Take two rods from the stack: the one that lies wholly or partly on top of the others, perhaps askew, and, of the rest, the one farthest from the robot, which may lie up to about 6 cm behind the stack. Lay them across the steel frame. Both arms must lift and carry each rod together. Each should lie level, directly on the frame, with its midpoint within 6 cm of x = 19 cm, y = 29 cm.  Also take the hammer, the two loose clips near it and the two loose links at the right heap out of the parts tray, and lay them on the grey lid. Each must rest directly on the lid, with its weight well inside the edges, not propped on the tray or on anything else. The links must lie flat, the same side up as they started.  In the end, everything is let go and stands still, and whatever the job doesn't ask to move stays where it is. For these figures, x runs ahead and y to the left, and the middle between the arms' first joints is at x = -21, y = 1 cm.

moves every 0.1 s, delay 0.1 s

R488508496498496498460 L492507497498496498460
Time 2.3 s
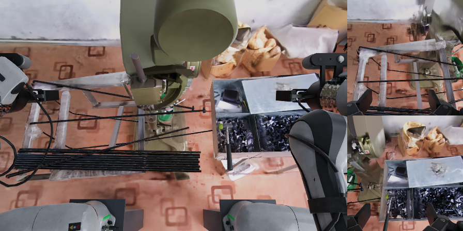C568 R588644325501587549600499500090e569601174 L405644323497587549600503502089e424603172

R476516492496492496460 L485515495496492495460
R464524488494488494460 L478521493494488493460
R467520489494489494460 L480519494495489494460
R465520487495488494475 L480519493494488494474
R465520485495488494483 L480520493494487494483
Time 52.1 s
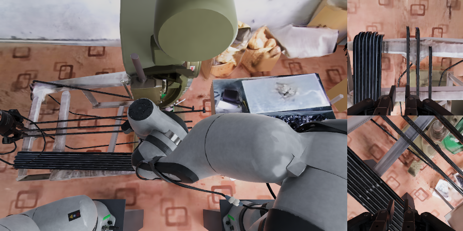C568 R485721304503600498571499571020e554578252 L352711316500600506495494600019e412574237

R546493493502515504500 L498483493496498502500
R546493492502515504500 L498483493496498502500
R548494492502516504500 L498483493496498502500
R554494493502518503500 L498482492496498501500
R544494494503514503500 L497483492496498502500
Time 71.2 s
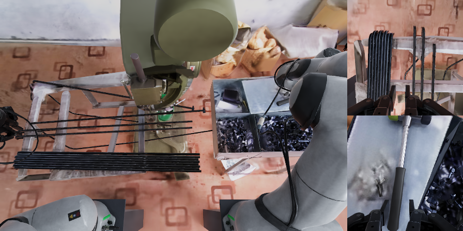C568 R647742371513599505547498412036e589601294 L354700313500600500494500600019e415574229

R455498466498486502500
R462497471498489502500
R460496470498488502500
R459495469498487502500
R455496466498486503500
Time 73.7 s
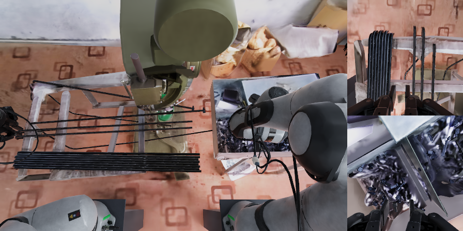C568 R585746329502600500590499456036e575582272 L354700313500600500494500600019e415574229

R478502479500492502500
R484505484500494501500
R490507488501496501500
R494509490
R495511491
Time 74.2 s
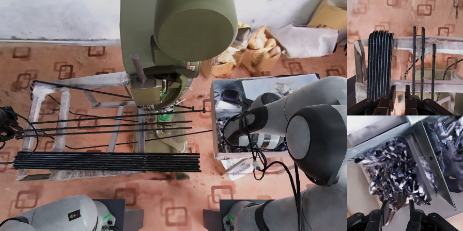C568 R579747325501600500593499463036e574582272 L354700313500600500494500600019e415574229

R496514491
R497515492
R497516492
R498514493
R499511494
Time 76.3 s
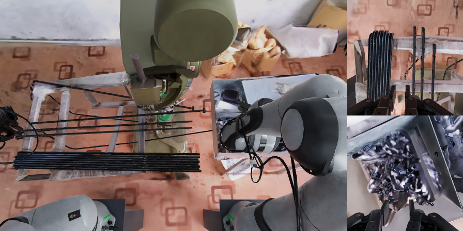C568 R578752323500600501593500464036e574585276 L354700313500600500494500600019e415574229

R500503498
R500502499
hold
hold
hold
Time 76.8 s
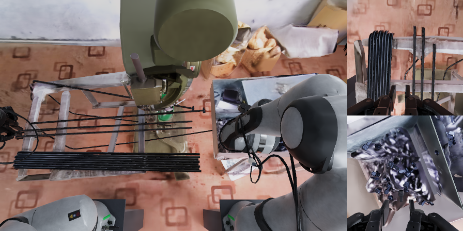C568 R578753323500600500593500464036e574586278 L354700313500600500494500600019e415574229

hold
R500510500500497500492
R500519500500496500492
R500523499499495500492
R501527499499497500500
R501525501
R500522503
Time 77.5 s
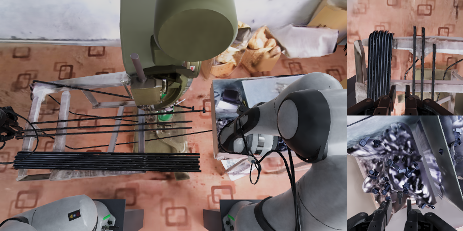C568 R578758322500600500595500468029e575589283 L354700313500600500494500600019e415574229

R500518503
R500514503500498500500
R500512503
R500511503
R500511503
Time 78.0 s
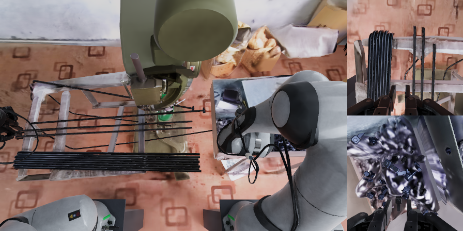C568 R578764322500600500595500468029e576594289 L354700313500600500494500600019e415574229

R500509502
R500507502
R500504502
R500502502
R500501502
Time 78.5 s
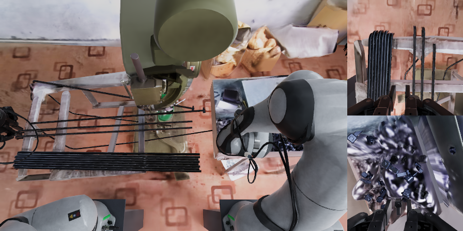C568 R578767322500600500595500469028e576596292 L354700313500600500494500600019e415574229

R500500502
R500500502
R500500502
R500500502
hold
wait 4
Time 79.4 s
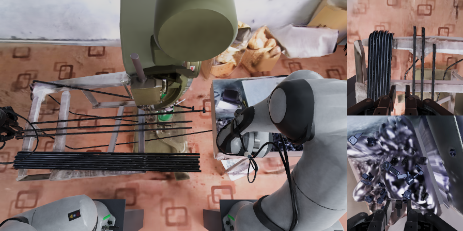C568 R578766323500600501595500469028e576596292 L354700313500600500494500600019e415574229

hold
R500501499499500501472
R500501499499501501472
R500501499499501500472
R499501498499501500488
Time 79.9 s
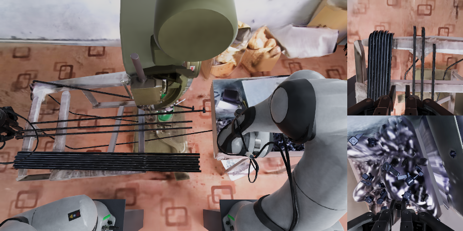C568 R578766323500600501595500469011e577596292 L354700313500600500494500600019e415574229

R498501498499500500491
R498501498499500500491
R498501498499500500491
R498501498
R498501498
R498501498
R499501498
R499501498
R499501498
R499501498
R499500498
R499500498
R499500498
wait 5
R499477499
R499454499
R502443504
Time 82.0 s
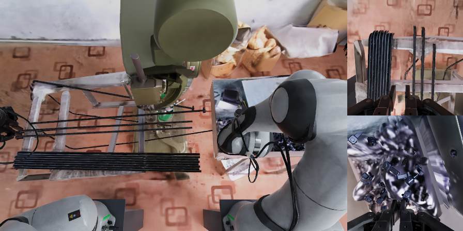C568 R578766322499600499595500470010e577595290 L354700313500600500494500600019e415574229

R506434510
R513442520503501499491
R519453527503501499491
R523469535503501499491
R525481543
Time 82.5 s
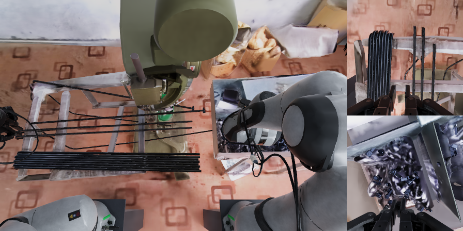C568 R580751328499600498595500469010e575585278 L354700313500600500494500600019e415574229

R526488548
R521493539
R524497540
R526499541
R530499547
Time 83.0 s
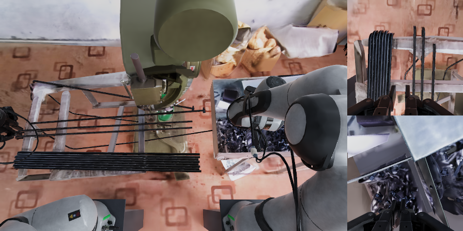C568 R585746341500600499595500467010e576586278 L354700313500600500494500600019e415574229

R526499539
R527499541
R527499543
R529497548
R525497540
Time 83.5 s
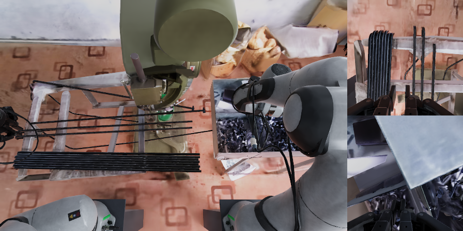C568 R591746354500600498594500467010e578590283 L354700313500600500494500600019e415574229

R527498541
R528498543
R530497548
R526497540
R526498540
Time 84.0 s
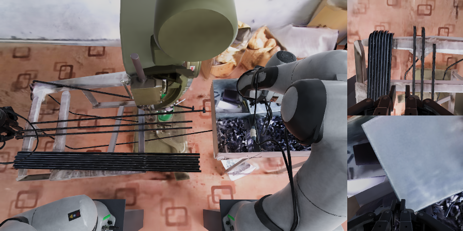C568 R598745367500600498594500467010e581594289 L354700313500600500494500600019e415574229

R525500538
R524499538
R522499533
R519504527502498500491
R517507521502498500491
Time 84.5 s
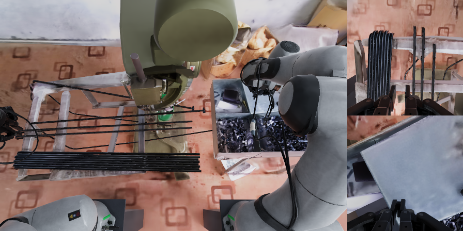C568 R603746377500600498594500467010e583599294 L354700313500600500494500600019e415574229

R515509517502498500491
R513509515502497500491
R512507514502497500491
R511506513502498500491
R510506511502498500491
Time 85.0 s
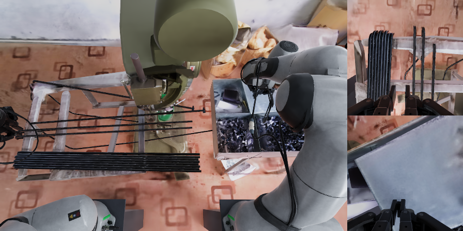C568 R604750380500600497594499467010e583603298 L354700313500600500494500600019e415574229

R510506511503498501491
R510504510503498501491
R510501511503498500491
R509498512504498500491
R508496512504498500491
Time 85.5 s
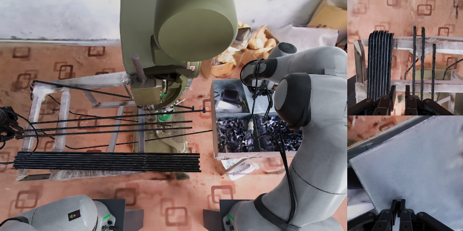C568 R605753380500600496595499467010e584605299 L354700313500600500494500600019e415574229

R508496512504498500491
R508496511504498500491
R508496511504498500491
R508496511504498500491
R508496511504498500491
R508496511504498500491
R508497510503498501491
R506498507
R502500504
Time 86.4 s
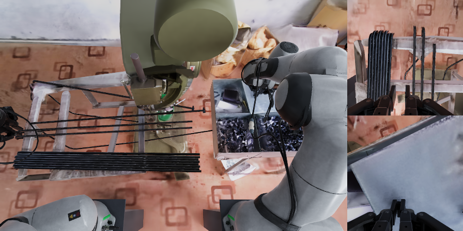C568 R607752382500600499595499469010e584606299 L354700313500600500494500600019e415574229

R499501503
R496501502
R496501502
R497501502
R497501502
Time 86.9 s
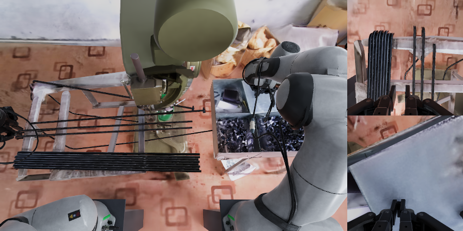C568 R608752382500600499595499469010e585606299 L354700313500600500494500600019e415574229

R498501502
R498501502
R499500502
R499500501
hold
hold
R498500501
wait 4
R499500501501501500518
R499500501501501500518
